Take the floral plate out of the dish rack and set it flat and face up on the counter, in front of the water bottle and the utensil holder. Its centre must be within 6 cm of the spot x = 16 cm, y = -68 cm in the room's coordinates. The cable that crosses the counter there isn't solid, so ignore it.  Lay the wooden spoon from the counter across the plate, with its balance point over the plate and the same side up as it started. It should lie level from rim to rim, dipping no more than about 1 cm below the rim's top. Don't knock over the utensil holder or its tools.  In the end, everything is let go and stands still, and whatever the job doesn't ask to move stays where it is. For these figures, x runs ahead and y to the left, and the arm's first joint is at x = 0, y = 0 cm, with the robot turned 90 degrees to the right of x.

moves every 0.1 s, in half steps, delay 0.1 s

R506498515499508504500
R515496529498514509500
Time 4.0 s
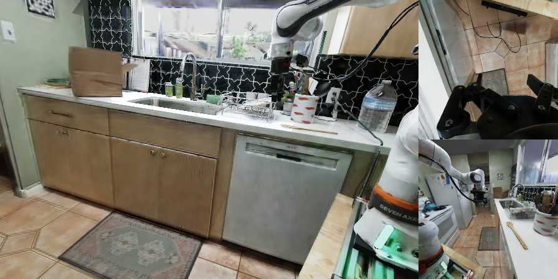C519 R574527462507599490451495413088e639438373

R524490553499528517500
R531486574499538523500
R521488565499532519500
R521488571500534521500
R518488576501538523500
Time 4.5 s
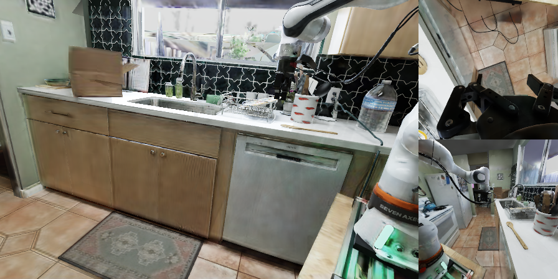C519 R580525471496599489439489422088e640439374

R513490563499532519500
R519488570499534519500
R521486577500538521500
R513488565499532517500
R520486573499534519500
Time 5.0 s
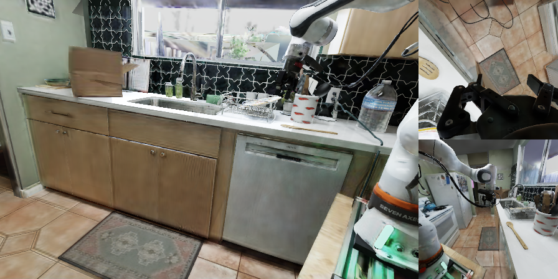C519 R585523482481598490426480436088e639439377

R522486581500540521500
R516488568499532517500
R522488573499534519500
R524486580500538521500
R518488568501532516500
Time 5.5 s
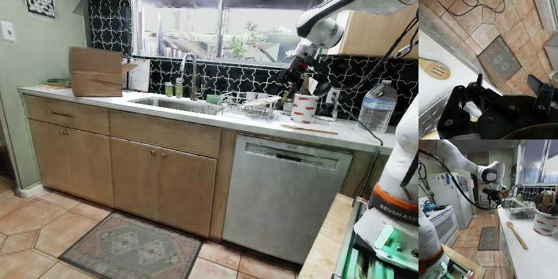C519 R591521493468595495418469452088e638439381

R524486574499536517500
R525484582498540521500
R519486570499532517500
R525488578499534517500
R528486586499538519500
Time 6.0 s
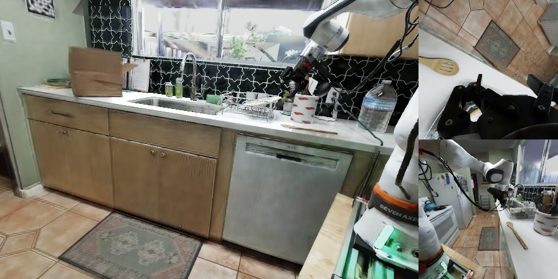C519 R596519505456590502414459471088e637440385

R519488571501532516500
R527488577499534517500
R529486583498538521500
R523488570499532517500
R529488577499534517500
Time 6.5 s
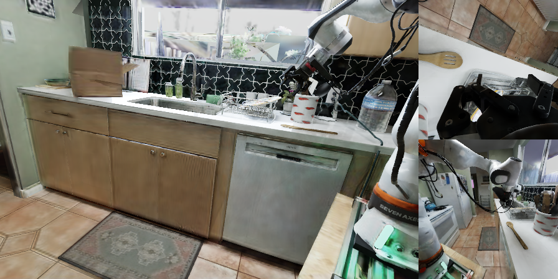C519 R601517516447584511415448489088e635442390

R530486585499540519500
R524488572498532515500
R529488577499534517500
R532486585497538520500
R526488572499532517500
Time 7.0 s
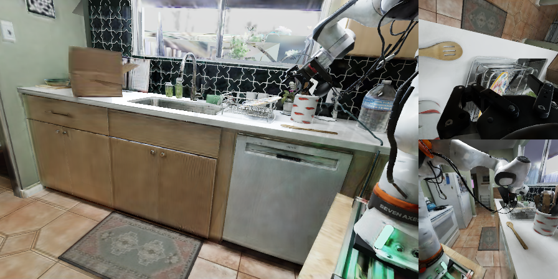C519 R607515528441578522421438506088e634444396

R532488578499534517500
R534486586497540520500
R526486572498532515500
R528488573498532515500
R528488571499532517500
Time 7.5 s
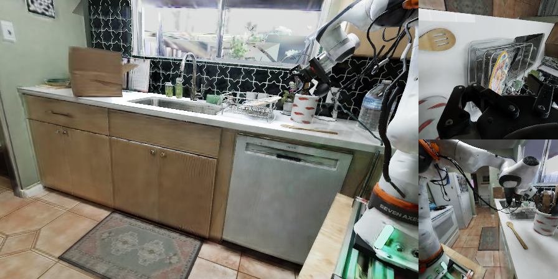C519 R612513540438571533432430522088e632446401

R528486571499532517500
R522490554500524513500
R519492549499520511500
R516490545498520509500
R515490544498520509500
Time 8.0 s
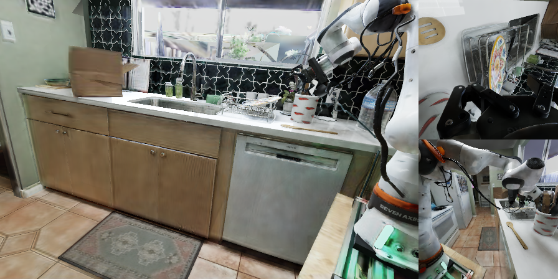C519 R617512548437566542442425532088e632448405

R515492542500518508500
R513492538500514506500
R512494534500514506500
R512492534500514506500
R512492532500514506500
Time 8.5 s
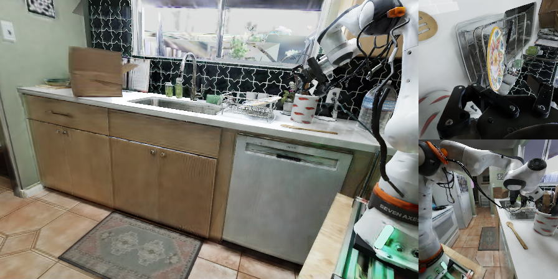C519 R619511553438563547448423536088e631449408

R511494528500512506500
R507494523499508504500
R506496519501506502500
R503494516
R502494514
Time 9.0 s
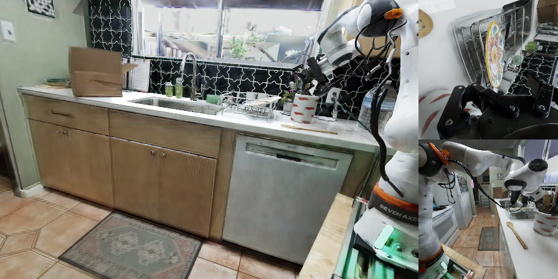C519 R620511555439562549451422538088e631450409

R502494514
R502496514
R502498512
R502500508
R501500504
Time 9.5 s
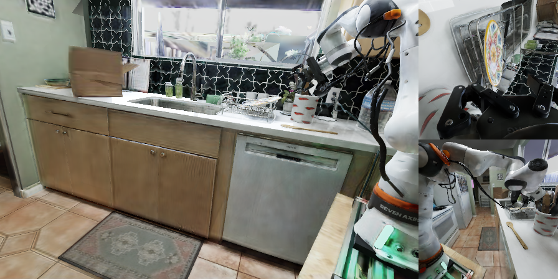C519 R620511556439562550452421539088e631450409

hold
hold
hold
hold
R501514504507496502460
R505530511514492504460
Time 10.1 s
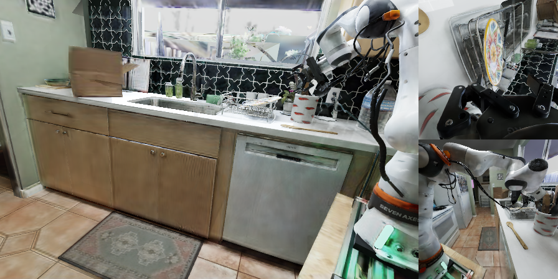C519 R620510557439562550452421539087e630451410

R508550514523488506460
R511564516528484504461
R503574518530482503471
R492574521530482503480
R475564522522484504490
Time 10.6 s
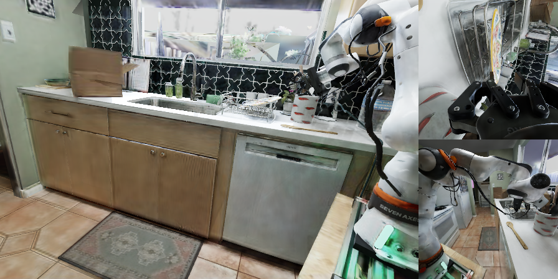C519 R622519562435552556455415526042e631454415

R465550523515486502500
R463532522511488501500
R463518522508490500500
R468510518508492498500
R475508516508492498500
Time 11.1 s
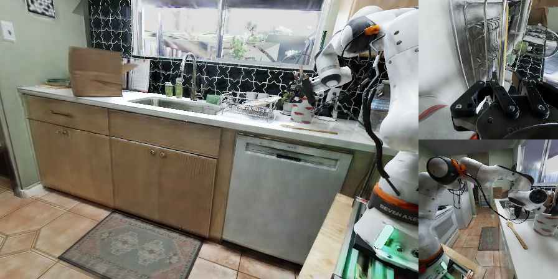C519 R617529566432547556456413520036e629459421

R481508514508494498500
R486506510506494498500
R486508510506496498500
R486508510506496498500
R484508511506496498500
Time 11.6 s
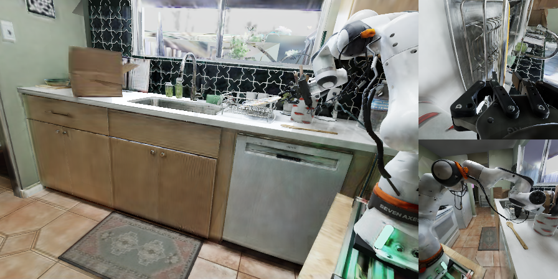C519 R614531569431547556456412519036e628462424

R486506508505496496500
R492504507505496496500
R495502504505496496500
R497500503505498496500
R498500501505498496500
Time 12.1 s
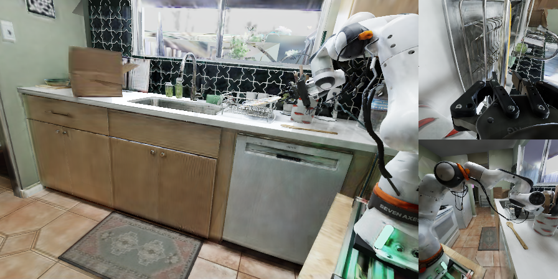C519 R612532570431547555456412518036e628463425

R498498501505498496500
R498498499506498498500
hold
hold
hold
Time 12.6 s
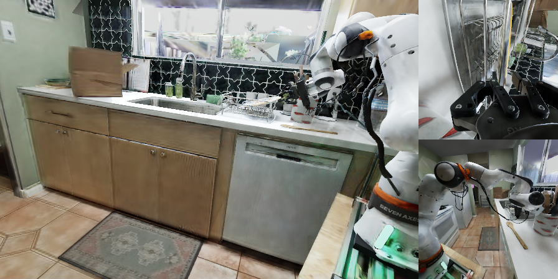C519 R612532570431546556454412516036e628463425

hold
hold
hold
R499500496498500501464
R499500496498500501464
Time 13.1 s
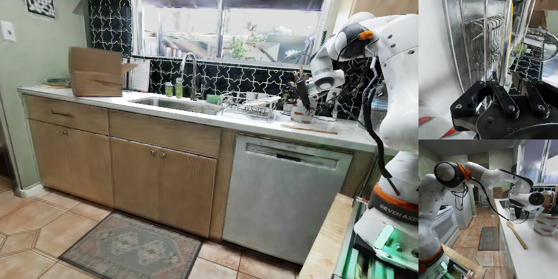C519 R612532570431546556454412515036e628463425

R499500496498500501466
R501500496498500501476
R501500496498500501486
R499500496498500501493
R499500496498500501494
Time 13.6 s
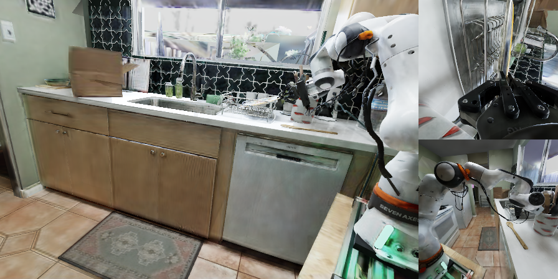C519 R612532570431546556454412516007e628463425

R499500496498500501494
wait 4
R499484496500502500494
R499470496500506500494
R500444494500512500494
R500418492499518498494
R496396472499522504494
R492384452501524510494
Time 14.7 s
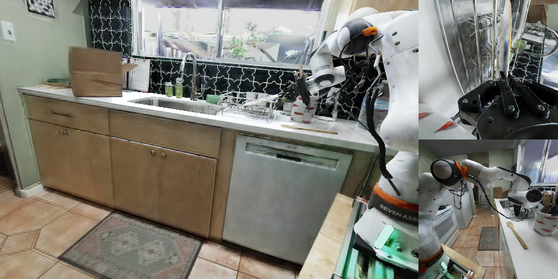C519 R612526570434546560456412519007e628459421

R492406425502518520494
R496432403504510526494
R499454392505506530494
R511470390508506527494
R515474391511508522494
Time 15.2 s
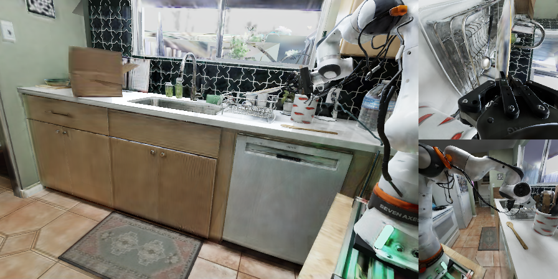C519 R611514558435539566468408523007e631449407

R518472392514508519494
R513468419514506512494
R518468421513508509494
R525468424515510508494
R532470417515514508494
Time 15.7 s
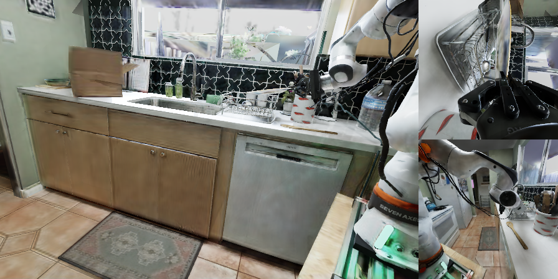C519 R614514540435531569478405522007e637442392

R526470434514512506494
R532468432514512506494
R538468430514514506494
R546470424514516506494
R543468441514512506494
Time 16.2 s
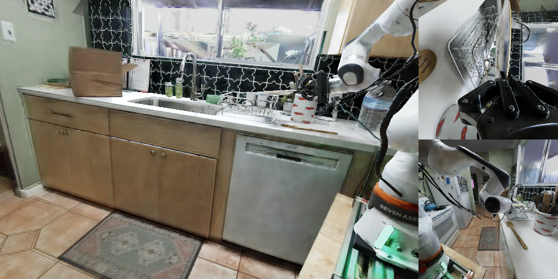C519 R618516526438527574482404520007e642439379

R549468440514514506494
R558470441514516506494
R566474434516520506494
R557472452514516504494
R563472452514516504494
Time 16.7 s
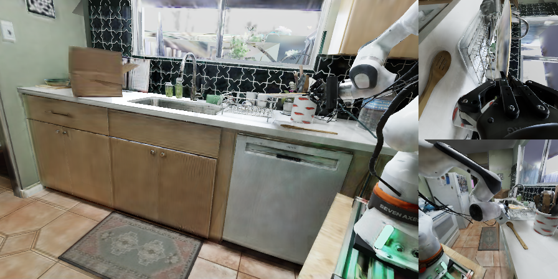C519 R625518513444524579485403519007e648439366

R569474452514518504494
R581480449516522504494
R568476463514518504494
R573478464514520504494
R580480466513522502494
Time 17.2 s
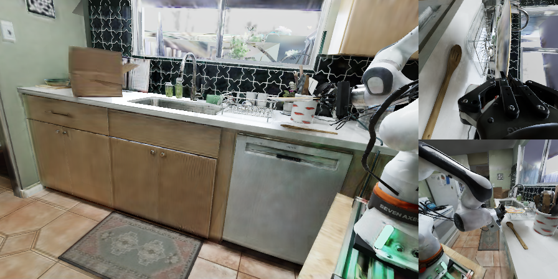C519 R634521503450523584487403519007e651440355

R592486464513524502494
R578480475513520502494
R582482473513520502494
R586484472513522502494
R595488469513524500494
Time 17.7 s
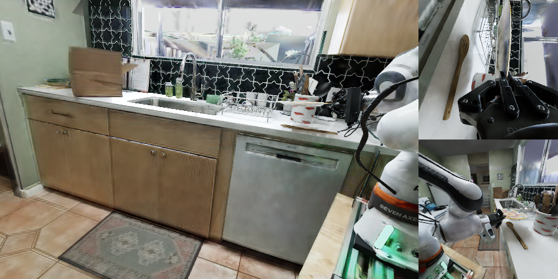C519 R645525494459522589490402519007e652442346

R581482478513520500494
R586482481515522500494
R592484481515524500494
R604488477513526500494
R587482484513522500494
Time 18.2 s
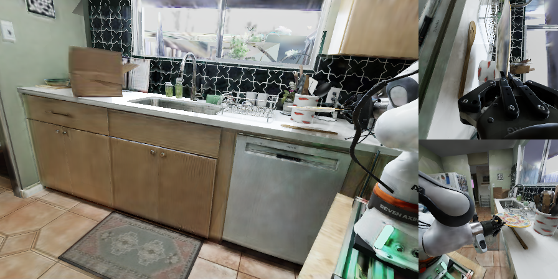C519 R657530487468521592492402520007e652444341

R593482489515524500494
R598486492515526500494
R610490492515528500494e508502500
R595486497513524500494e511502501
R603490503512524498494
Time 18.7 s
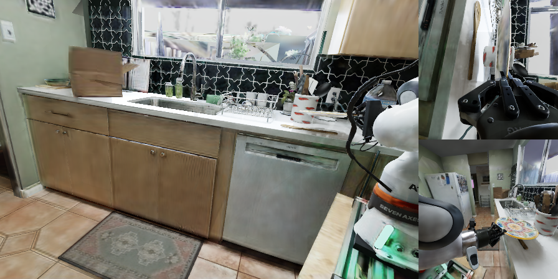C519 R670534482480521596495402520007e652444339

R609494509511526497494
R624500511510530497494
R611496515509526495494
R617498521507528494494
R624500525507530494494
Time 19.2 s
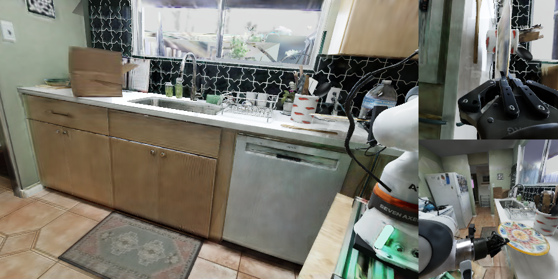C519 R681538480492520598499402520007e653444342

R638504528506532492494
R621500527506526492494
R625504527503528491494
R629504528503530491494
R640506527503532491494
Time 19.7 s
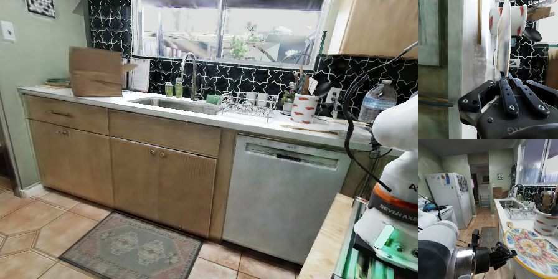C519 R695543480505521598503402521007e653441352

R621500527505526490494
R612518527501522489494
R602528528499520490494
R598534527497518490494
R590530527497516490494
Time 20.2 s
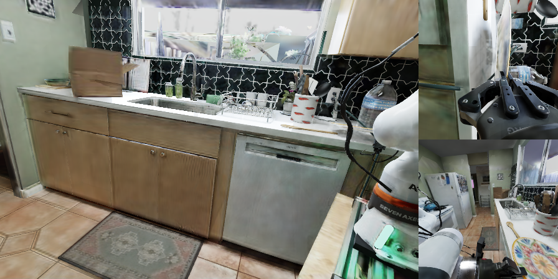C519 R707550481518524596506403523007e652440366

R577526527497512490494
R564518527498510492494
R556520521496508493494
R551520516496508495494
R548520515496506495494
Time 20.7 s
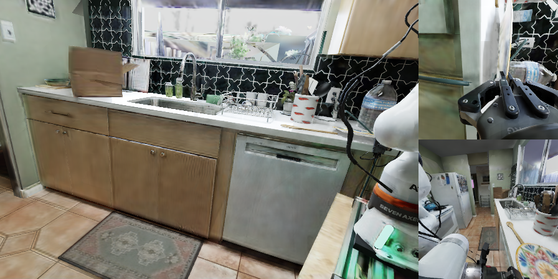C519 R712556482522526594505403525007e651440378

R546514513496506495494
R546514513496506495493
R544514516496506495493
R543514517497506497493
R543512517497504497493
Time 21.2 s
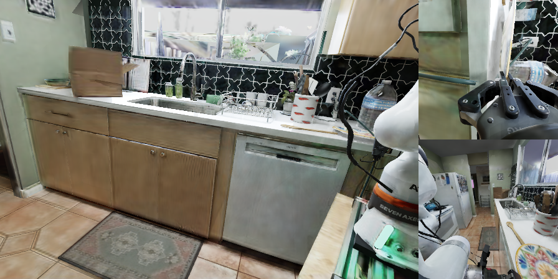C519 R712560482522528593506404527007e651441382

R543508517497504497493
R542504515498504494493
R540502515498504494493
R539502513499504496493
R539502513499504496493
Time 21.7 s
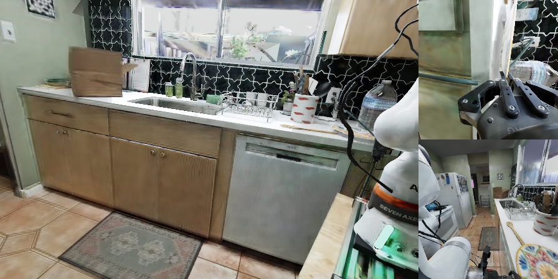C519 R713561483522528593506404528008e651441385

R537502512499504496493
R528502508
R516502504
R506502500
hold
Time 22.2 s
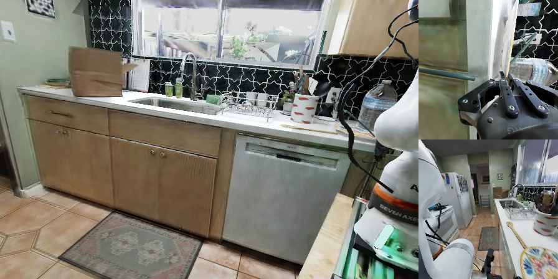C519 R718561485524528593504404528008e650442389

R498500494
R498500494
R496500495
R496500495
R496500495
R496500495
R496500495
R496500495
R496500495
R496500495
R497500497
R497500497
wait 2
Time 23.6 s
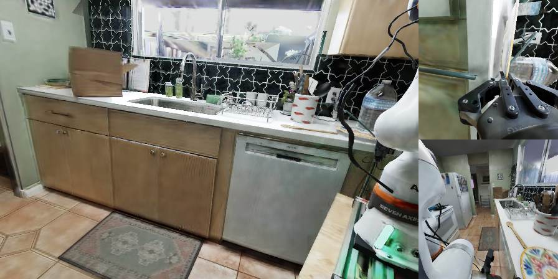C519 R718561484524528593505404528008e650442389

hold
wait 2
R498500501498500499514
R498500501498500499511
R499500502499500498511
R499496504
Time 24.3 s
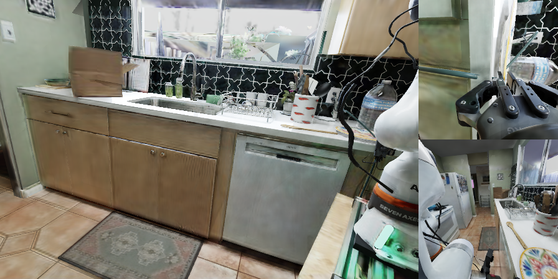C519 R718561484525529592506404529018e650442389

R499500504
R500498506
R500498506
R500498506
R500498506
R500498506
R500498506
R500498506
R496498495
R493500483
R484498461
R476498440
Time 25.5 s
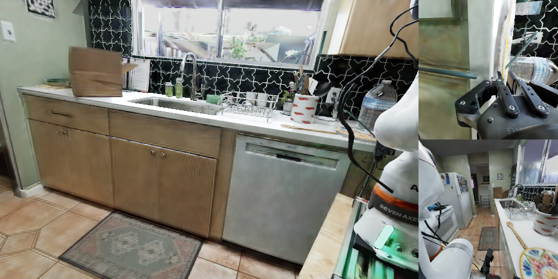C519 R717561483525529592505404529018e650442386

R450478446
R428460461
R409448490496492499500
R405438516493486498500
R412430535493484498500
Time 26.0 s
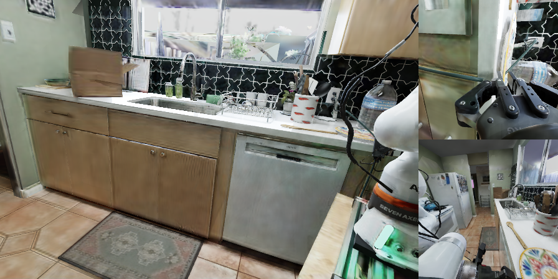C519 R707560477523534591505406533018e652440372

R420438547488476495500
R425452556480472496500
R450464548484476494500
R451472554480474496500
R446478558476470497500
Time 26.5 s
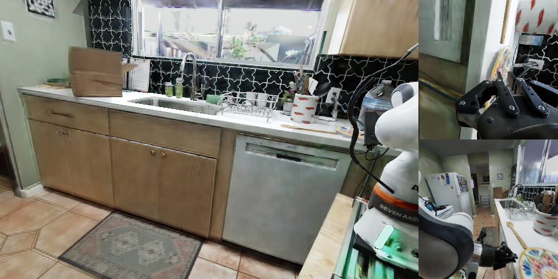C519 R691553483510544589496411545018e652440361

R459482552481476499500
R453480558479476500524
R447484562475474499524
R458488554479478500521
R449488561475476499512
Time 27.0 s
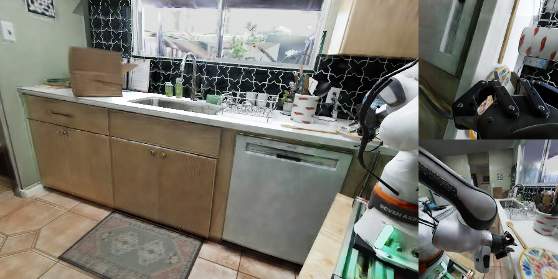C519 R680551490495557582485418556035e653440364

R447492562473476500500
R461494551477482501500
R473498542484490501500
R467500543479488500500
R450500550471484500500
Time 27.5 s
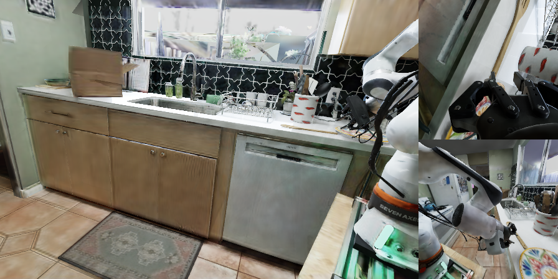C519 R671549497485567572475427563042e652440368

R446498550473484502500
R436504552466492504500
R455514537470498505500
R451518540461502503500
R464520532468502503500
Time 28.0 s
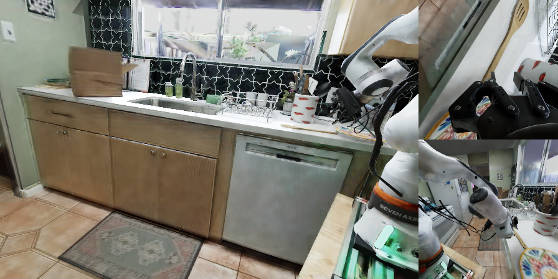C519 R662546505481577561468437570042e648439372

R462520532461514503500
R462522532457524502500
R461524530452532502500
R463524530452538502500
R471528528452542500500
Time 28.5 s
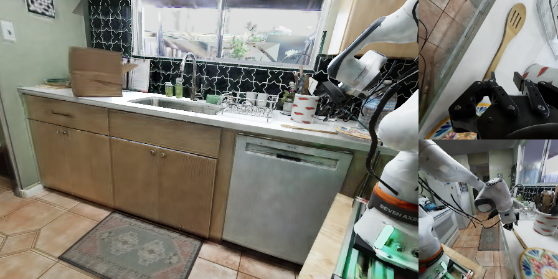C519 R653545510486587547475451584042e642439378

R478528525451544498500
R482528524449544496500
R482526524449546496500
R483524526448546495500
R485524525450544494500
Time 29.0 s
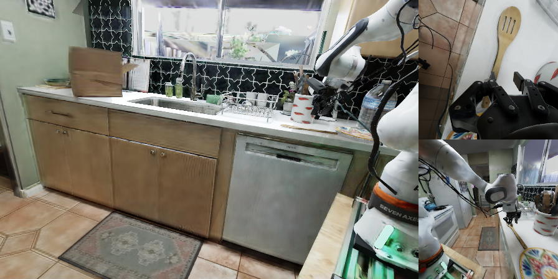C519 R645545515494596526496474596042e639441387

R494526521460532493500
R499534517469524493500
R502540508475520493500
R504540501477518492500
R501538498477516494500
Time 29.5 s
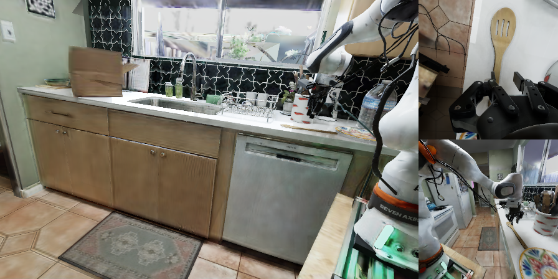C519 R642548519497599512511489599042e635444398

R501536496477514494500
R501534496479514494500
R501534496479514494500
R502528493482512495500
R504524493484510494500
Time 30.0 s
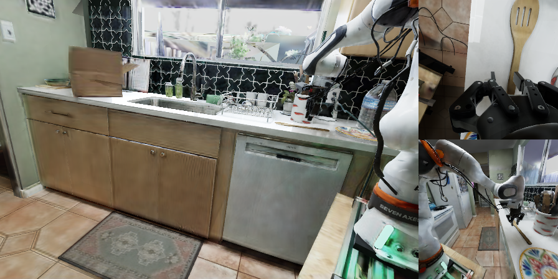C519 R641551520498600506516494599042e634446402

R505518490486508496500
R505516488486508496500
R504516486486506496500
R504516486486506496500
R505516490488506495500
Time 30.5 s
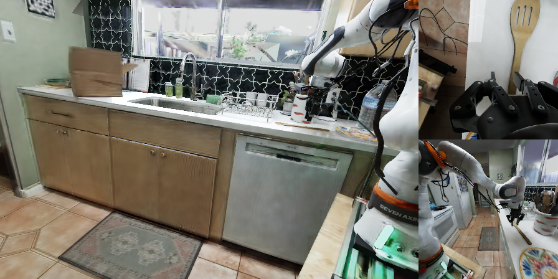C519 R641552520498600504517497598042e634447404

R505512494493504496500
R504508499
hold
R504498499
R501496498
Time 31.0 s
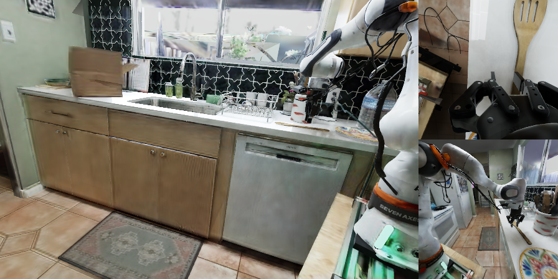C519 R642554519500600499519501598042e633448406

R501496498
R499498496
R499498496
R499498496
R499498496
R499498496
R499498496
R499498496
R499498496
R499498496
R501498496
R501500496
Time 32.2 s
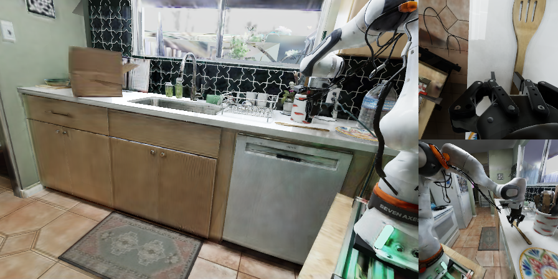C519 R642554519500600500519500598042e633448406

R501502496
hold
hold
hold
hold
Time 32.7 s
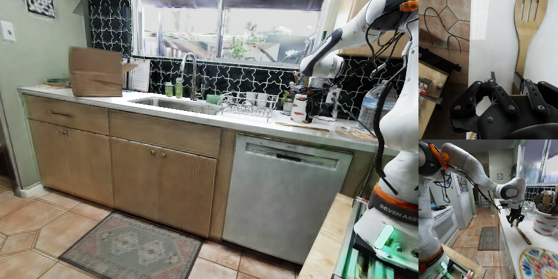C519 R642554519500600499520501598042e633448406

hold
R494504521
R487510539
R478516561
R472526581
R474548581
R474568574
R480570558
